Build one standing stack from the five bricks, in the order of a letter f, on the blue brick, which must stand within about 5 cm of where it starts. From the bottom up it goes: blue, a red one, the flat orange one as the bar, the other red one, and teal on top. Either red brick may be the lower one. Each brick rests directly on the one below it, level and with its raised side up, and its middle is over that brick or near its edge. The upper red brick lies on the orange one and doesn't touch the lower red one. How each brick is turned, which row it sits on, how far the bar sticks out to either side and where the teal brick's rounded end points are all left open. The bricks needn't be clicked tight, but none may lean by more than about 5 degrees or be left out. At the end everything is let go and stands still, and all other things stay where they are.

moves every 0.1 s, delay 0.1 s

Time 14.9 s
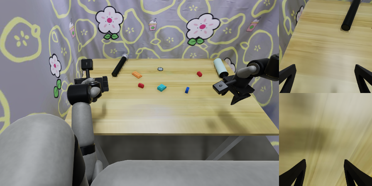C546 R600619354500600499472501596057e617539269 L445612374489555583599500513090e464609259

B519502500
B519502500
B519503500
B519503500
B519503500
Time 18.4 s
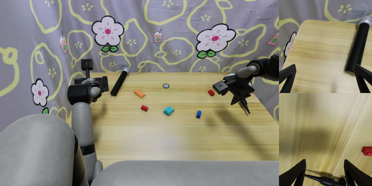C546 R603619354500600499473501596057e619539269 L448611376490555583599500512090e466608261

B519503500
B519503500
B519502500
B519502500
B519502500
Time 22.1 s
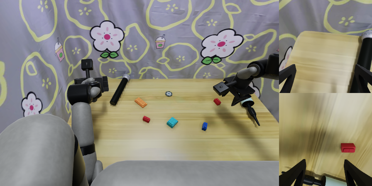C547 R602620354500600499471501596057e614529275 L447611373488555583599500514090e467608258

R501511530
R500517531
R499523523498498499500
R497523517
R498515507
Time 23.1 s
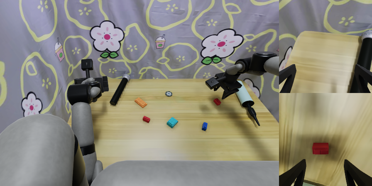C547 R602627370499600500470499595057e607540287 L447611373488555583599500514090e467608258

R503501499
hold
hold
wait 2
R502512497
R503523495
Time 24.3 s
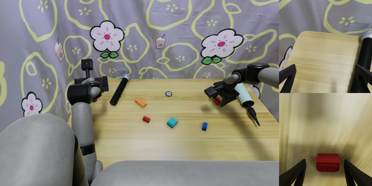C547 R604639367501600498470502595057e605546288 L447611373488555583599500514090e467608258

R500499502501500500460
R500499501500500500460
R500499501501500500471
R499500501501500500471
R500499502501501500471
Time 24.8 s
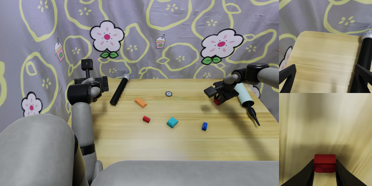C547 R604639368501600499470501595031e605546288 L447611373488555583599500514090e467608258

hold
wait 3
R498486498500503500490
R496474495500506501490
R488470482499512501490
R486467474500518500490
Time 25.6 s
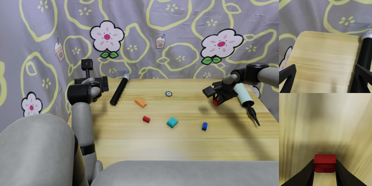C547 R600636365499600499475501597031e607543285 L447611373488555583599500514090e467608258

R479477464499519500490
R479483462500520500490
R478485462500520500490
R476484463500520501490
R476485464500519501490
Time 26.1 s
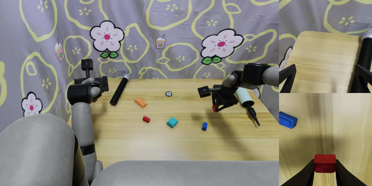C547 R588627346498600497508503600031e613531275 L447611373488555583599500514090e467608258

R476486462499519500490
R479496469499516500490
R482504476500512500490
R492510488500508500490
R496512493499505500490
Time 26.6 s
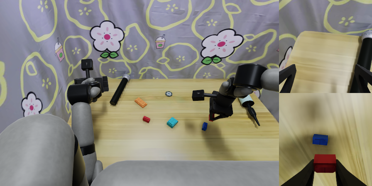C547 R577624332498600499534502594031e615528272 L447611373488555583599500514090e467608258

R501508501500504499490
R499506501
R498503500
hold
hold
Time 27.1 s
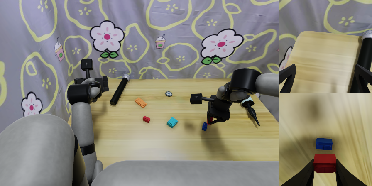C547 R577627331498600499537502593031e615531273 L447611373488555583599500514090e467608258

hold
R498502498
R496504496499502499490
R496507497
R496508499500502500490
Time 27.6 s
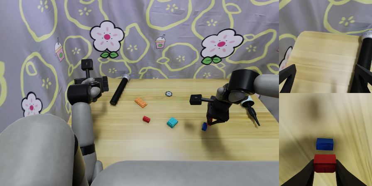C547 R576628331499600498539502592031e615533273 L447611373488555583599500514090e467608258

R499507501
R500508499500503500490
R500504500
hold
hold
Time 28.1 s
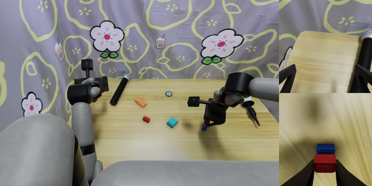C547 R576631331499600499542501591031e614536274 L447611373488555583599500514090e467608258

hold
R500501500
R499503500500501500490
R499504499
R499503499500501499490
R500502500
R499502501
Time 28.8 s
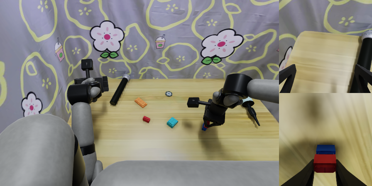C547 R576633331500600499543501590031e614537275 L447611373488555583599500514090e467608258

R500502501500501500490
R500502500
R500503499
R500504499
R500504499
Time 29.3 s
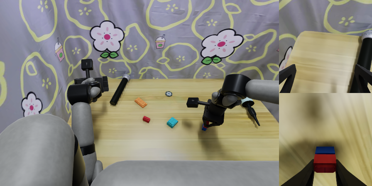C547 R575634331500600500544500590031e614538275 L447611373488555583599500514090e467608258

hold
hold
hold
R499501500500500500525
R499501500500500500525
R500500499500500500522
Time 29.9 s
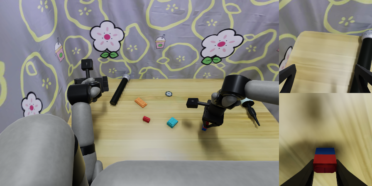C547 R575635331500600499544501590041e614538276 L447611373488555583599500514090e467608258

R500498500500500500505
hold
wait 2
R501485500
R500470500
R489466507501492500534
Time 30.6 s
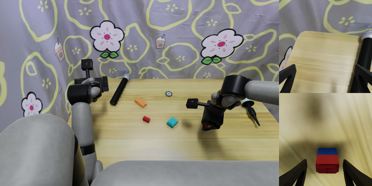C547 R575633330500600499544501590054e613538276 L447611373488555583599500514090e467608258

R478470515501484500534
R465484520501479500521
R456493525501478501500
R456500525501479500500
R456501523501479500500
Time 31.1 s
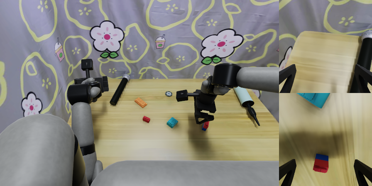C547 R562624337500600498519502598087e608533282 L447611373488555583599500514090e467608258

R455499524501479501500
R456499524500479501500
R457500523501479500500
R456500522501479500500
R455501521500478500500
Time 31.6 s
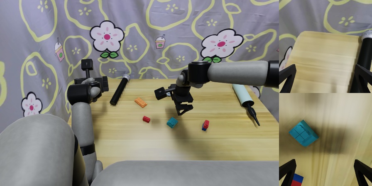C547 R541626349500600499484501599087e596536294 L447611373488555583599500514090e467608258

R456500522500479500500
R456500522501479500500
R455499523501479500500
R455501521500479500500
R455501521500479500500
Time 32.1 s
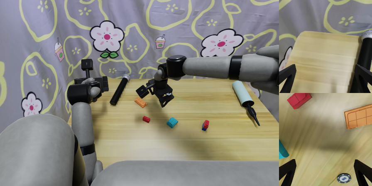C547 R521626360501600499450501586087e581540303 L447611373488555583599500514090e467608258

R460507517500482500500
R465514512500486500500
R480511505499492500500
R491504499499497500500
hold
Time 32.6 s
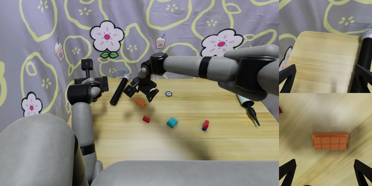C547 R506630367500600500431500573087e566545307 L447611373488555583599500514090e467608258

hold
R502499501
R502499501
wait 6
R492510498500499500500
R485521497
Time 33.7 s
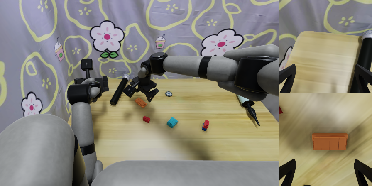C547 R506630368501600500431501573087e565546307 L447611373488555583599500514090e467608258

R485528495
R488526495
R495516498
R497508500
R496501501501499501460
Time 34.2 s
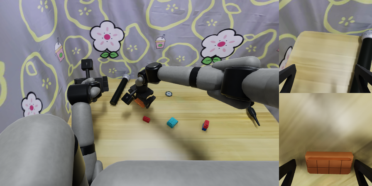C547 R504641366502600499431502572087e561551307 L447611373488555583599500514090e467608258

R495499500501499502460
R496499500500499501460
R496499499500499501460
R498499500500500501460
R498499500500500500460
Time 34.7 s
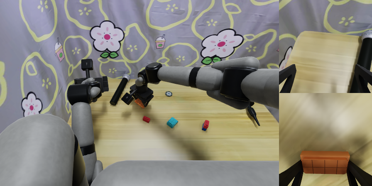C547 R503641367501600499430501572063e560552307 L447611373488555583599500514090e467608258

R498500500
R498499499
hold
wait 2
R502486499500499500490
R505473498
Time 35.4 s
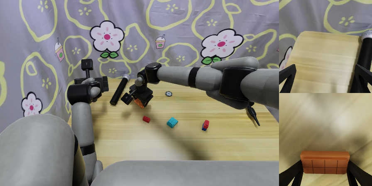C547 R502641366500600499430501571063e561551307 L447611373488555583599500514090e467608258

R523471490501497500490
R542473486502497498490
R557484480501498497490
R559488481501498498490
R557488479501497499490
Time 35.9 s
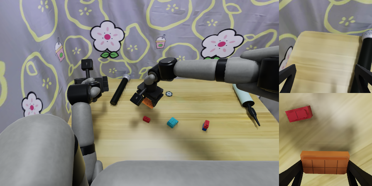C547 R516630357501600500424501565063e578541304 L447611373488555583599500514090e467608258

R555488478501497499490
R553488477501496499490
R554488477501496499490
R553488477501496499490
R553488477501497499490
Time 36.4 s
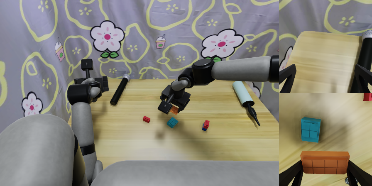C547 R541626345502600501420501560063e597529291 L447611373488555583599500514090e467608258

R554488478502496498490
R553487477502496498490
R552488478501496498490
R552488478501496499490
R542497484501497499490
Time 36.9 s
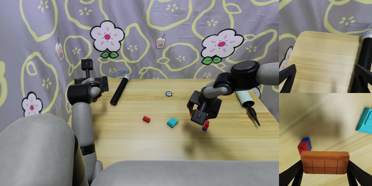C547 R566621333504600502415502553063e608519276 L447611373488555583599500514090e467608258

R533506489501498499490
R516511496500497500490
R507511499499498501490
R502509500499498501490
R499506501
